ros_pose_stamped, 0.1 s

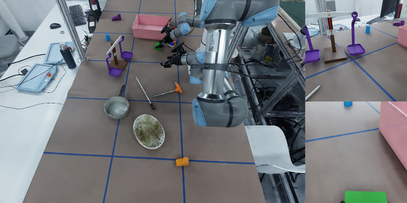R 371 -203 26, 67 -24 -71, -34 -94 1, 63. L 322 142 148, 71 -47 -52, -56 -83 0, 78. Camera 366 1136 1015, 2 -59 -81, -100 -4 0
right_pose: {position: {x: 0.3709, y: -0.2028, z: 0.0264}, orientation: {x: 0.910, y: -0.158, z: 0.377, w: 0.068}}
right_gripper: {position: 0.0630}
left_pose: {position: {x: 0.3219, y: 0.1415, z: 0.1475}, orientation: {x: 0.835, y: -0.254, z: 0.467, w: 0.141}}
left_gripper: {position: 0.0779}

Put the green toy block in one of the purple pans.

right_pose: {position: {x: 0.3767, y: -0.1989, z: 0.0481}, orientation: {x: 0.910, y: -0.158, z: 0.377, w: 0.068}}
right_gripper: {position: 0.0232}
left_pose: {position: {x: 0.3217, y: 0.1414, z: 0.1475}, orientation: {x: 0.835, y: -0.254, z: 0.467, w: 0.142}}
left_gripper: {position: 0.0776}
